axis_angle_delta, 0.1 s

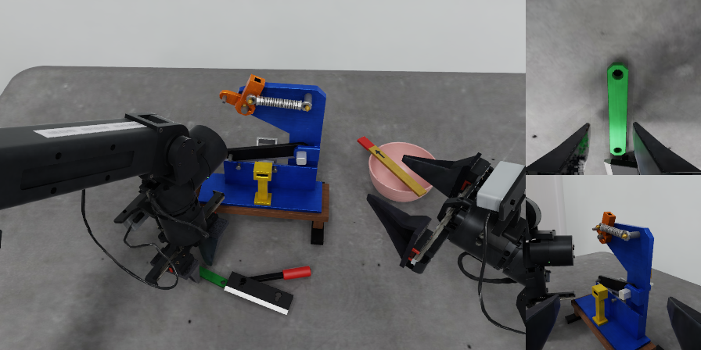R 319 -165 212, 66 75 0, 75 -66 -1, 79. L 314 81 22, -11 -15 -98, 88 -48 -3, 31. Camera -39 -9 618, 67 0 -74, 0 -100 0

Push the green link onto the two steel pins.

right position: 0.0 0.0 0.0; rotation: -0.37 0.35 0.86 0.1; gripper: 8.0
left position: 0.4 -0.2 -1.0; rotation: 0.00 -0.94 0.34 1.0; gripper: 3.0
